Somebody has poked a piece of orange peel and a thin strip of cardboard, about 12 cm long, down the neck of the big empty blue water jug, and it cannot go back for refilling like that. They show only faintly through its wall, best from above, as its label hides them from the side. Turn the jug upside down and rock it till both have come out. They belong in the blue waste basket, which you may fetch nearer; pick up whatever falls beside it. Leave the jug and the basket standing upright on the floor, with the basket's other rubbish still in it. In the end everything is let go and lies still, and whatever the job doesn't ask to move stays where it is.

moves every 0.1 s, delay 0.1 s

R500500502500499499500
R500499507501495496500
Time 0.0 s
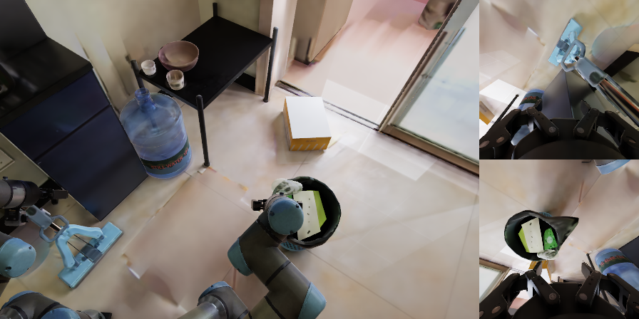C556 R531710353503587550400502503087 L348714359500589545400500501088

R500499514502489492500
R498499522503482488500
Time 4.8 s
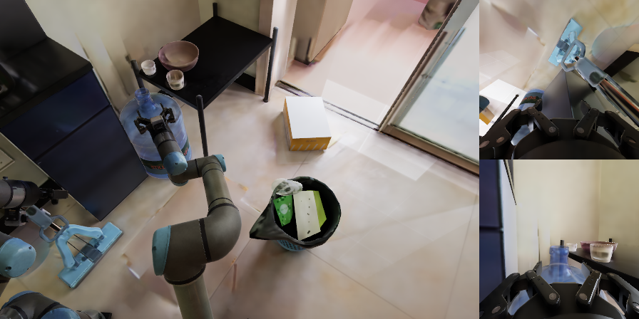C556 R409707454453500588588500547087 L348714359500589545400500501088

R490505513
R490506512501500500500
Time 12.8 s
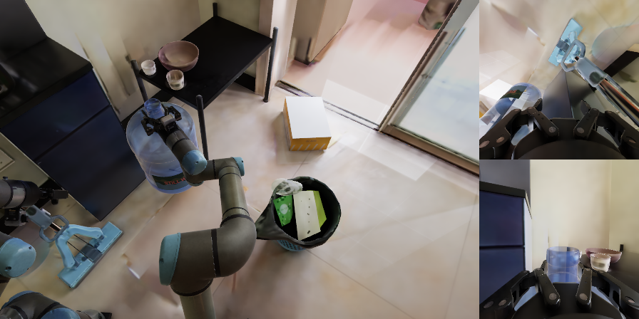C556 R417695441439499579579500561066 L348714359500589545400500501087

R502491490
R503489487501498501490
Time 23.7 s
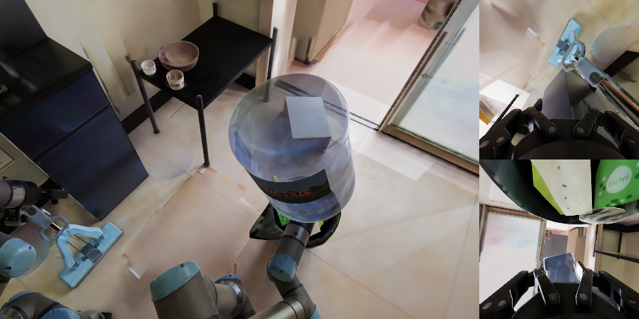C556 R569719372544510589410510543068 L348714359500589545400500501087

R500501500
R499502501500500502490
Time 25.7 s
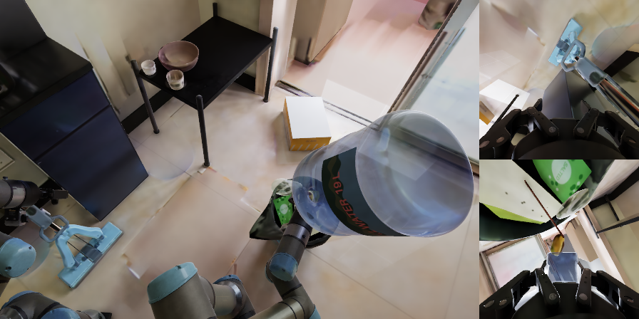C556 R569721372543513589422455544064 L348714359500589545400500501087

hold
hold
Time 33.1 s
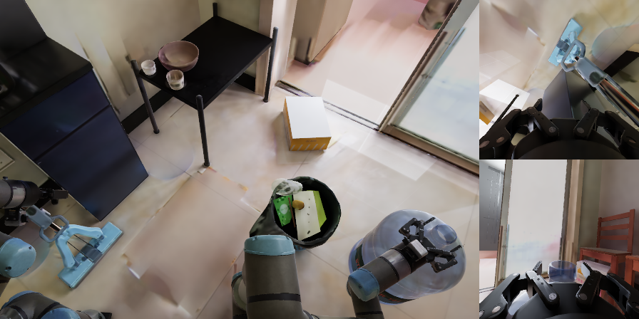C556 R655700328588494547546493412087 L348714359500589545400500501087

R489494494500502505500
R490494493500502504500
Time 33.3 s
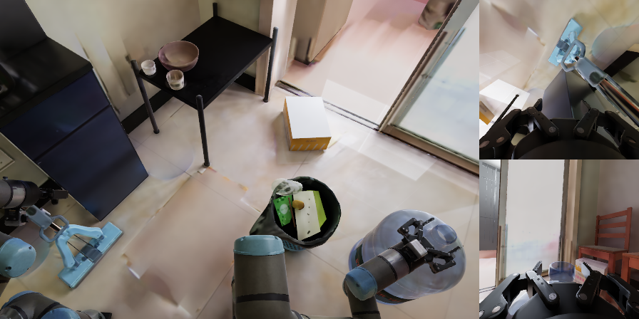C556 R653698327589497545545495411087 L348714359500589545400500501087

R489494493500502505500
R488493492500503505500
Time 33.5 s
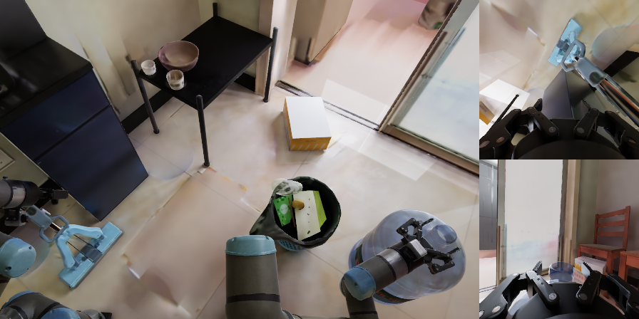C556 R651697326590499544544496410087 L348714359500589545400500501087

R489495494500503505500
R490495494501502504500
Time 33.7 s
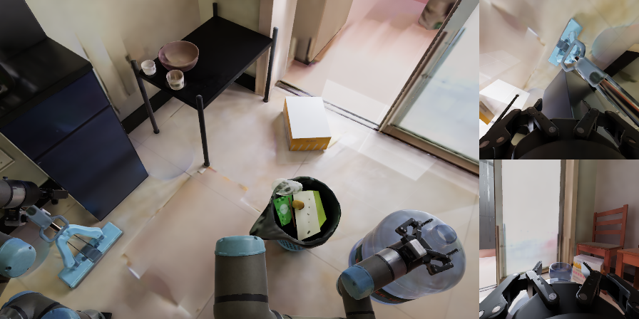C556 R649695325591501542542497410087 L348714359500589545400500501087

R489495494501502504500
R492496495500501503500
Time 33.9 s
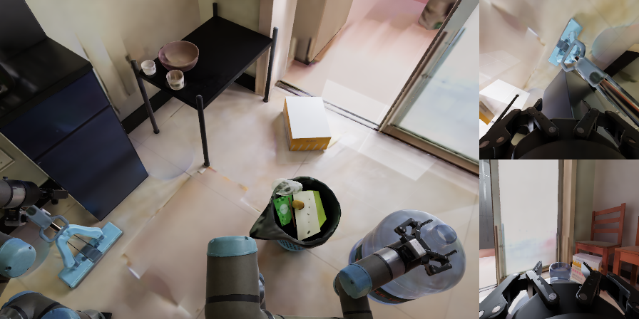C556 R647694324591503541541499409087 L348714359500589545400500501087

R496499498
hold
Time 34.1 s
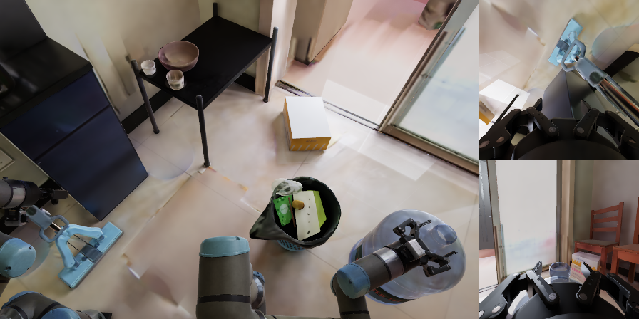C556 R646693323591505540541500409087 L348714359500589545400500501087

hold
hold
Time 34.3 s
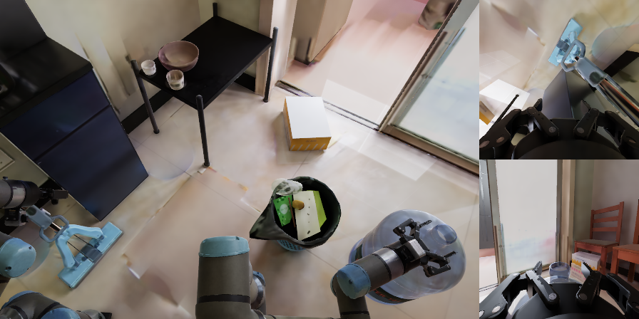C556 R646694323591505540541499409087 L348714359500589545400500501087

hold
hold
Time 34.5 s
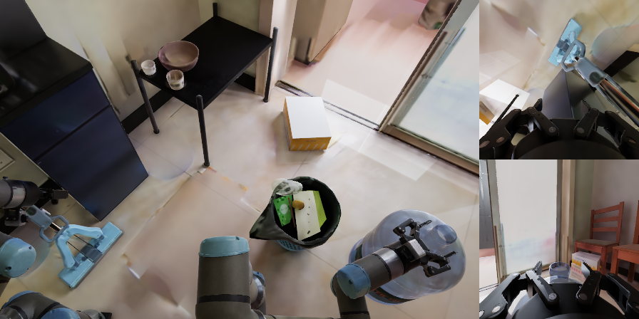C556 R646694323591505540541499409087 L348714359500589545400500501087

hold
hold
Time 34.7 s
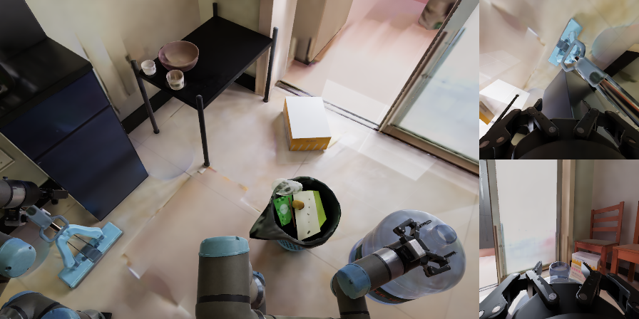C556 R646694323591505541541500409087 L348714359500589545400500501087

hold
hold
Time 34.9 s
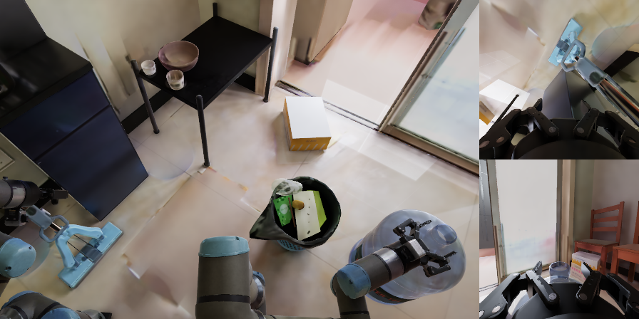C556 R646694323591505541541499409087 L348714359500589545400500501087

hold
hold
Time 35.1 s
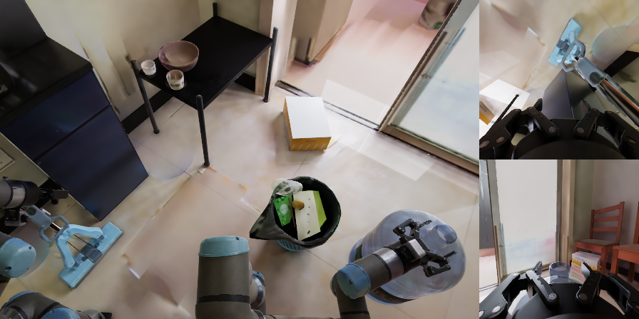C556 R646694323591505541541499409087 L348714359500589545400500501087

hold
hold
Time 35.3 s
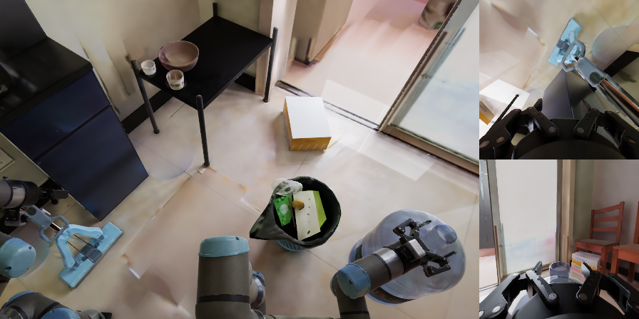C556 R646694323591505541541499409087 L348714359500589545400500501087

done
